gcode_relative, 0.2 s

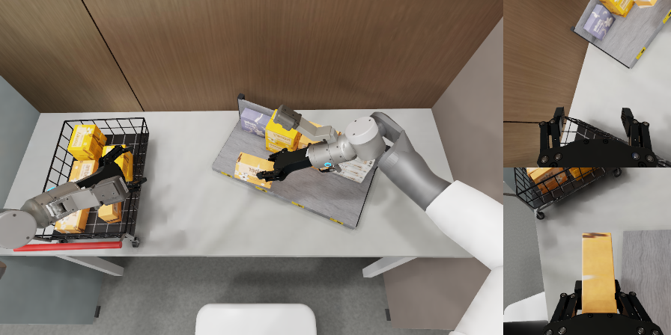R 486 -31 187, 6 80 -60, 93 -27 -26, 34. L 462 263 262, 71 -50 -50, -67 -26 -69, 71. Camera 139 -25 879, 45 3 -89, 0 -100 -3

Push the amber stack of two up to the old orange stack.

T1 G91 G1 X6.7 Y-48.7 Z-25.3 A-4.0 B-4.4 C-3.0 S0.0
T2 G91 G1 X10.2 Y20.5 Z-14.0 A-6.2 B4.7 C11.6 S72.4
